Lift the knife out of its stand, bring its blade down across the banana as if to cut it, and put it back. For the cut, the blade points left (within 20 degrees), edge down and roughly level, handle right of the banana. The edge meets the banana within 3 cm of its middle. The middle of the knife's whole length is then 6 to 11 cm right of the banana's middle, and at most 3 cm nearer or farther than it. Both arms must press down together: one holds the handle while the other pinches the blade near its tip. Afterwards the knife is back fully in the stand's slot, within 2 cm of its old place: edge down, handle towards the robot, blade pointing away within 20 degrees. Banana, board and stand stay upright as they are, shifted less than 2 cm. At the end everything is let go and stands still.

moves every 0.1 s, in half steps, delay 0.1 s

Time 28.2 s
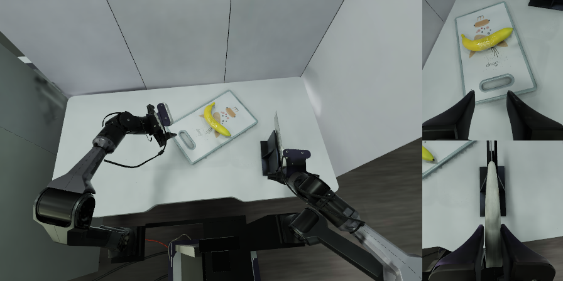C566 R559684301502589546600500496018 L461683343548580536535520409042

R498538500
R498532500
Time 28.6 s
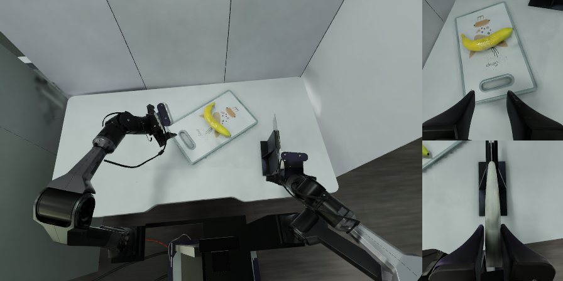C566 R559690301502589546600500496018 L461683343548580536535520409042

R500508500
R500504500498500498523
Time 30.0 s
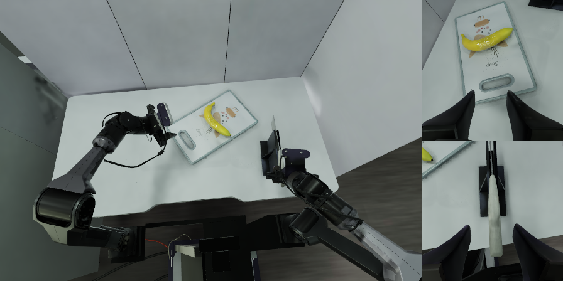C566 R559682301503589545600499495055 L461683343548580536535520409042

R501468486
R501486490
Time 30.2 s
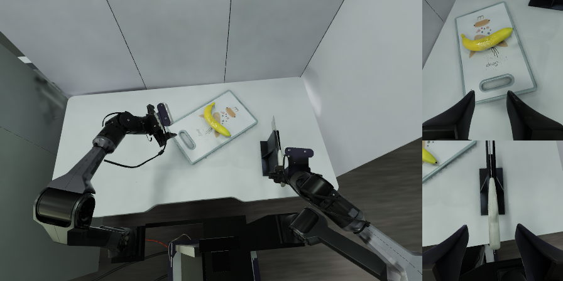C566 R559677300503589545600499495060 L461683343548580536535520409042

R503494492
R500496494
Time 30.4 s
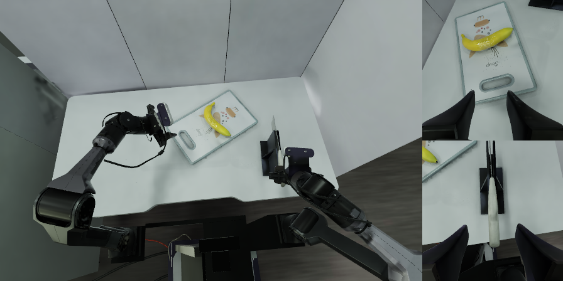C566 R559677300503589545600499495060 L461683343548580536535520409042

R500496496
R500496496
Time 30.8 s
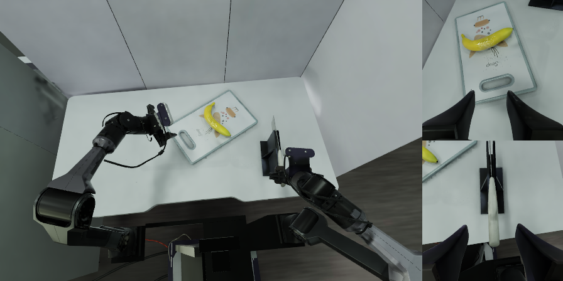C566 R559677299503589545600499496060 L461683343548580536535520409042

hold
hold
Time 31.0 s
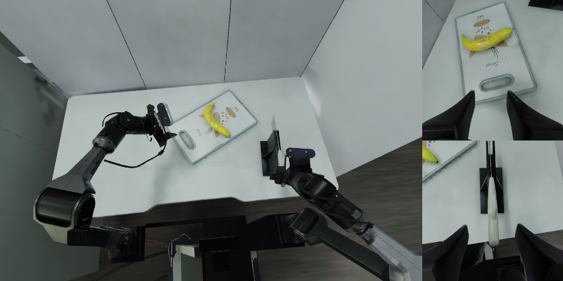C566 R560677299503589545600499496060 L461683343548580536535520409042

hold
hold
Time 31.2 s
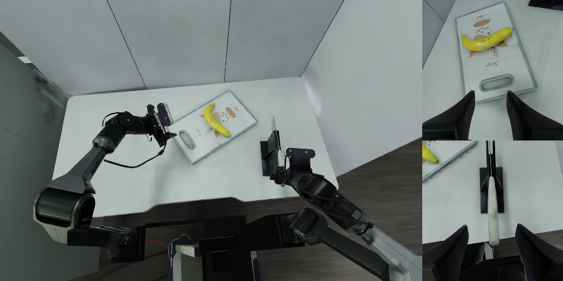C566 R559677299503589545600499496060 L461683343548580536535520409042

hold
hold
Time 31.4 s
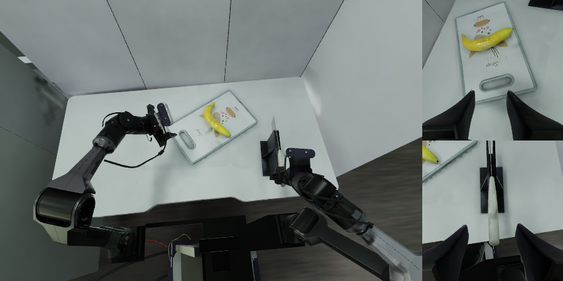C566 R559677299503589545600499496060 L461683343548580536535520409042

hold
hold
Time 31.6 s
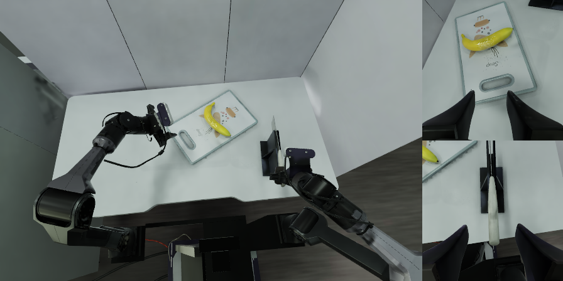C566 R559677299503589545600499496060 L461683343548580536535520409042

hold
hold
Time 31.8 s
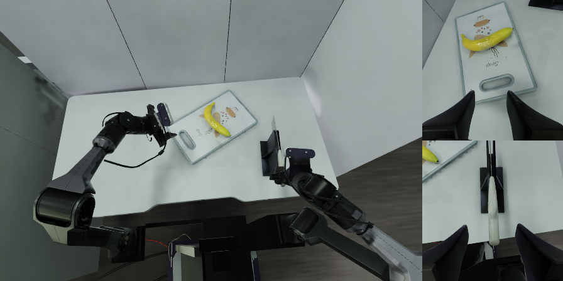C566 R559677299503589545600499496060 L461683343548580536535520409042

hold
hold
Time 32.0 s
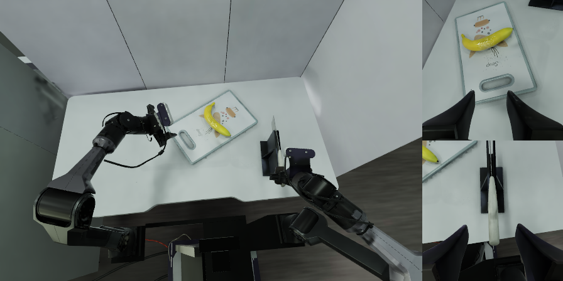C566 R559677299503589545600499496060 L461683343548580536535520409042

hold
hold
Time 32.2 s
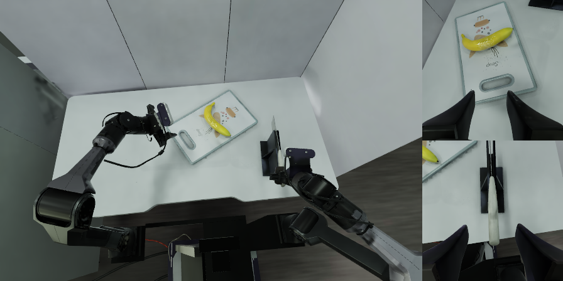C566 R559677299503589545600499496060 L461683343548580536535520409042

done
